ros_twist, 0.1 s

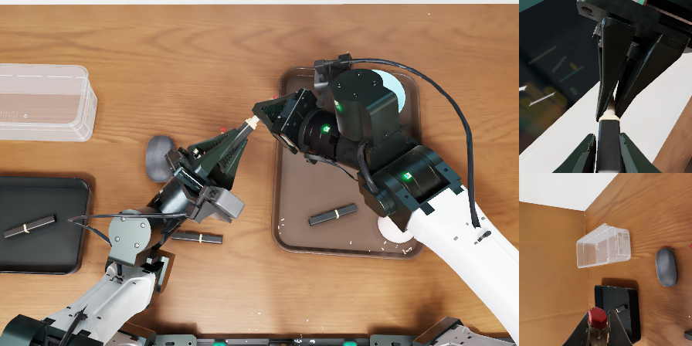R 332 38 309, 51 74 -44, -8 -47 -88, 9. L 294 74 295, 65 -70 30, -34 -62 -71, 14. Camera 26 42 908, 34 0 -94, 0 -100 0

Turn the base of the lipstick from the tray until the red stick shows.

right_twist: {linear: {x: -0.001, y: 0.010, z: -0.003}, angular: {x: 0.00, y: 0.00, z: 0.00}}
right_gripper: {position: 0.001}
left_twist: {linear: {x: 0.000, y: 0.000, z: 0.000}, angular: {x: 1.35, y: -1.39, z: 0.61}}
left_gripper: {position: 0.000}
